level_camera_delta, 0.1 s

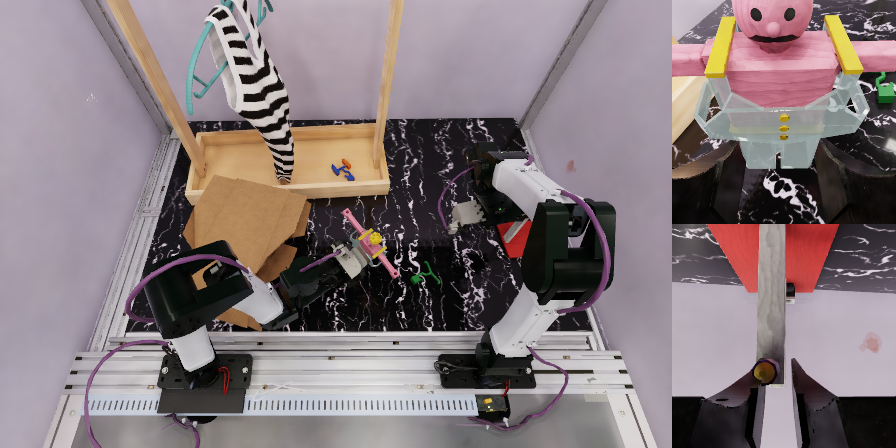R 439 732 447, 56 83 1, -7 4 100, 21. L 46 756 371, 78 9 62, 57 30 -76, 54. Camera 853, -1 86 51, 100 2 0

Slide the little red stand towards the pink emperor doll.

R464489506502498499488 L500500500500500500460
